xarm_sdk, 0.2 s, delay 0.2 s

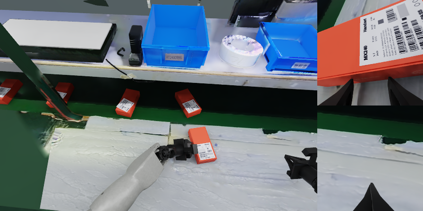R 363 -513 119, 79 3 -61, 5 -100 1, 0. L 447 -110 27, 31 -77 -55, -92 -10 -38, 45. Base. Head 0 55. Camera 160 61 826, 57 0 -82, -1 -100 0
right.set_servo_cartesian([363.2, -512.8, 119.3, 178.8, -52.6, 3.9])
right.set_gripper_position(0)
left.set_servo_cartesian([446.9, -110.5, 26.7, -145.8, -48.0, -110.6])
left.set_gripper_position(423)
base.move(0.0, 0.0, 0.0)
head.move(0.0, 54.7)

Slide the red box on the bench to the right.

right.set_servo_cartesian([360.7, -513.7, 118.7, 178.9, -52.5, 4.0])
left.set_servo_cartesian([453.1, -145.3, 28.9, -145.4, -48.1, -110.8])
left.set_gripper_position(415)
head.move(0.0, 54.9)
